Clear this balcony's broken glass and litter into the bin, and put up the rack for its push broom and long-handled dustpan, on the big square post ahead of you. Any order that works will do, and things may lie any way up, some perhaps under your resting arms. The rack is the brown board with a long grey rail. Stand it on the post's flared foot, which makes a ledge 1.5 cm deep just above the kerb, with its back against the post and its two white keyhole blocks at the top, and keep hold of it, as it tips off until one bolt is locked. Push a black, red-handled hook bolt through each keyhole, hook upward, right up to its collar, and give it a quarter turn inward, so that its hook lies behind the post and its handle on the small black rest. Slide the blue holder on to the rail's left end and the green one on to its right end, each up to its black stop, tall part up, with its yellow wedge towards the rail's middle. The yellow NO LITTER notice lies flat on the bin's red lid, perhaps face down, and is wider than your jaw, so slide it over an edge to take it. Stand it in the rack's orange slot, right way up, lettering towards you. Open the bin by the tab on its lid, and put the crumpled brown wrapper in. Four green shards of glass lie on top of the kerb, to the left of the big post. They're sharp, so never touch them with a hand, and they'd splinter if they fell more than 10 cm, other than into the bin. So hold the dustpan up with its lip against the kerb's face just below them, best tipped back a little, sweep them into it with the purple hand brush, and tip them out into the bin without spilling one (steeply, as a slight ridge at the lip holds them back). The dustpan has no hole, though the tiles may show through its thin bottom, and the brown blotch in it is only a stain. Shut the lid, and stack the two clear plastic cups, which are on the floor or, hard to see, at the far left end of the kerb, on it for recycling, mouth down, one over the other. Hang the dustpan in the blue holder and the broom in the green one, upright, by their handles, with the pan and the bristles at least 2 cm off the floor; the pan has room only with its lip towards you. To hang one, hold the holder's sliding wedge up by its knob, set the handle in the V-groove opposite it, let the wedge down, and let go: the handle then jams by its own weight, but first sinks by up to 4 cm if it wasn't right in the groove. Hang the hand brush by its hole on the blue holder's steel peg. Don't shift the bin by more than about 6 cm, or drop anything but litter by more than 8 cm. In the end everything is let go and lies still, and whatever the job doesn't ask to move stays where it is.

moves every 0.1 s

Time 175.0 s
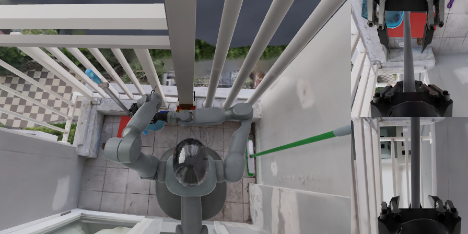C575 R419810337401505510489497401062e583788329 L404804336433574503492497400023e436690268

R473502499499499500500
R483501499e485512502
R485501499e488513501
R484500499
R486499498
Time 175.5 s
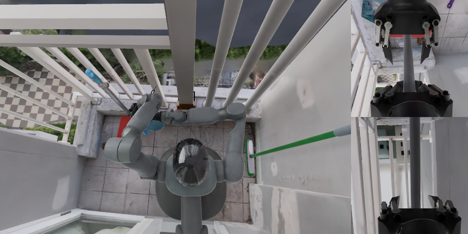C575 R410810337401505510490496401062e574792330 L404804336433574503492497400023e436690268

R489501499
R489501500
R490501499e491511499
R493500498e495512498
R494499499
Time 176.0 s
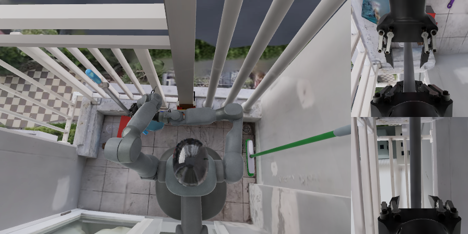C575 R406811338401506510490496401062e571795330 L404804336433574503492497400023e436690268

R493499499
R492500498
R491500498
R494500498
R497501498500499500460e498508498
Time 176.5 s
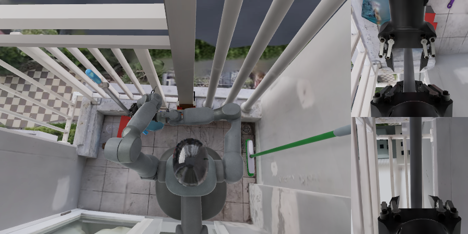C575 R403811338401505509490497401057e568795330 L404804336433574503492497400023e436690268

R499501498500499500460e500508498
R499499500499500500460
R500499500499500500468
R500500500500500500478
R500500500500500500478
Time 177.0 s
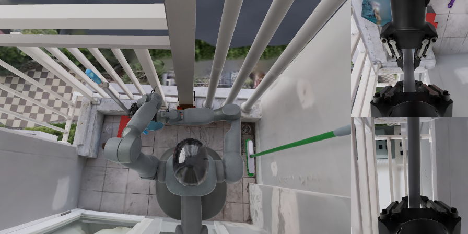C575 R403811338401506509491496400023e568797330 L404804337433574503492497400023e436690268

R500500500500500500478
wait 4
L500500499500501500530
L500500499500501500530
L501501499500500500526
R500497500 L501502499499500500509
R500497500 L501502499
